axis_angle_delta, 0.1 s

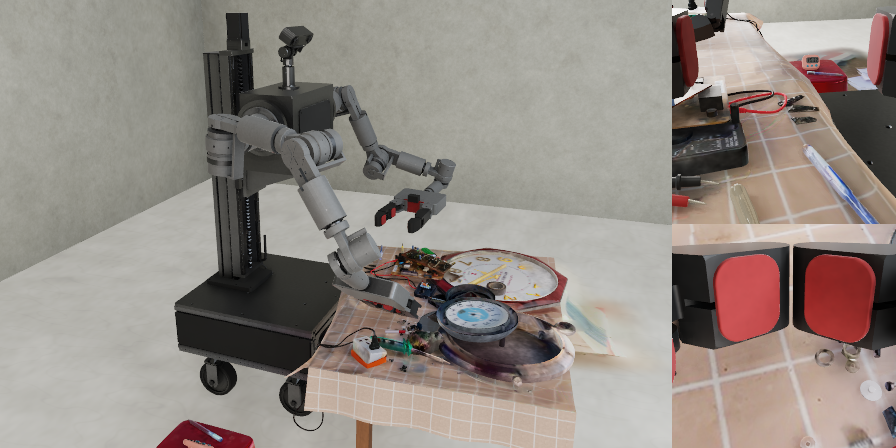R 537 -254 19, 12 78 -61, 99 -16 0, 1. L 395 162 123, -15 -99 -8, -99 15 -5, 106. Base. Camera 958 -1794 861, -35 87 -34, 93 37 0

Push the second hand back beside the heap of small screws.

right position: 0.1 0.1 1.5; rotation: 0.63 0.42 -0.65 0.1; gripper: 0.0
left position: 0.0 0.0 0.0; rotation: -0.50 -0.81 -0.30 0.1; gripper: 10.6
base: 0.0 0.0 0.0
